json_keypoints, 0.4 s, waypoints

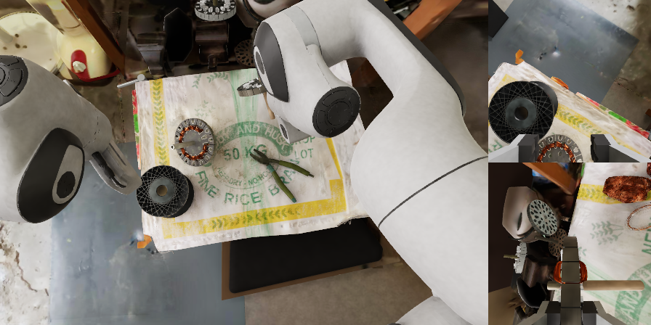R 709 -63 173, 55 20 -81, -76 -30 -59, 14. L 560 251 209, 0 0 -100, 79 61 0, 41. Camera 415 3 753, 21 0 -98, -2 -100 0
{"right": {"points": [643.3, -87.6, 270.5, 722.0, -58.2, 183.1, 696.3, -68.3, 163.2]}, "left": {"points": [560.3, 250.1, 329.3, 583.9, 269.0, 209.2, 535.6, 232.1, 209.3]}}

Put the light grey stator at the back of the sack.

{"right": {"points": [655.3, -87.3, 226.1, 728.1, -59.6, 134.3, 712.9, -65.4, 122.7]}, "left": {"points": [560.3, 250.2, 329.3, 585.4, 270.0, 209.3, 534.5, 231.2, 209.3]}}
